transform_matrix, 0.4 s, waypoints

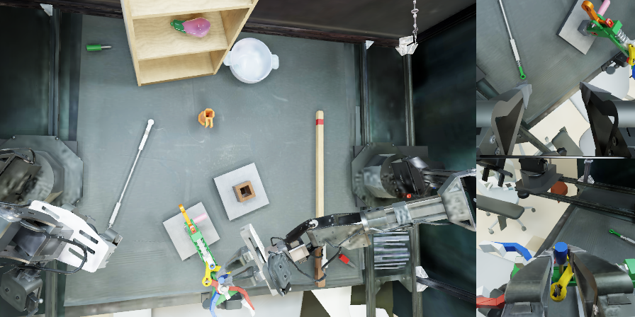R -213 59 178, -44 85 -28, 89 46 1, 12. L -97 288 225, -19 -37 -91, -45 -79 41, 55. Camera -4 200 850, 6 -26 -96, -1 -97 26
right matrix: -0.137 0.889 -0.437 -0.213 0.245 0.458 0.855 0.059 0.960 0.010 -0.280 0.178; gripper: 0.012
left matrix: 0.871 -0.452 -0.191 -0.097 -0.491 -0.791 -0.366 0.288 0.014 0.413 -0.911 0.225; gripper: 0.055

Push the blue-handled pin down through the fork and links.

right matrix: -0.129 0.892 -0.433 -0.206 0.244 0.452 0.858 0.061 0.961 0.005 -0.276 0.180; gripper: 0.000
left matrix: 0.871 -0.452 -0.192 -0.097 -0.491 -0.790 -0.367 0.288 0.014 0.414 -0.910 0.225; gripper: 0.056
